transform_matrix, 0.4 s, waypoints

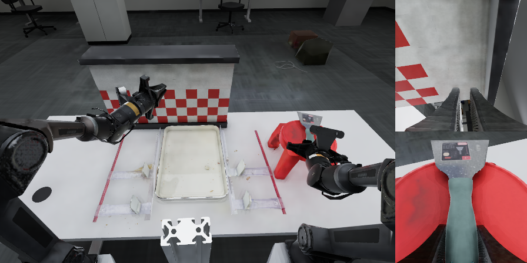R 292 -404 151, 81 -36 -46, -40 -91 0, 27. L 450 88 289, 82 -57 1, -8 -10 99, 9. Camera -121 -4 637, 72 -4 -70, -5 -100 -1
right matrix: 0.426 -0.405 0.809 0.292 -0.184 -0.915 -0.360 -0.404 0.886 0.005 -0.464 0.151; gripper: 0.027
left matrix: 0.563 -0.082 0.823 0.450 0.816 -0.101 -0.568 0.088 0.130 0.992 0.010 0.289; gripper: 0.009

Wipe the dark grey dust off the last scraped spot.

right matrix: 0.422 -0.405 0.811 0.293 -0.182 -0.914 -0.362 -0.405 0.888 0.005 -0.459 0.152; gripper: 0.054
left matrix: 0.562 -0.082 0.823 0.450 0.817 -0.101 -0.568 0.088 0.129 0.992 0.010 0.289
